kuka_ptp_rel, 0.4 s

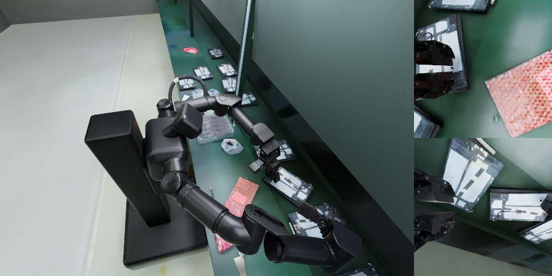R joints 62 -126 -37 -48 -16 -50 25, 628 -417 153, 55 39 -74, 60 43 67, 19. L joints 83 177 76 -71 -4 -1 -63, 525 -143 58, 24 -21 -95, -27 93 -27, 13. Camera 34 -578 1019, 15 65 -75, 97 -24 -1

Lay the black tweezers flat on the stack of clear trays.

R: GRIP(20.0)
L: PTP_REL {A1 -2.44, A2 -7.26, A3 6.05, A4 -23.23, A5 12.53, A6 27.40, A7 -9.03}
L: GRIP(22.1)
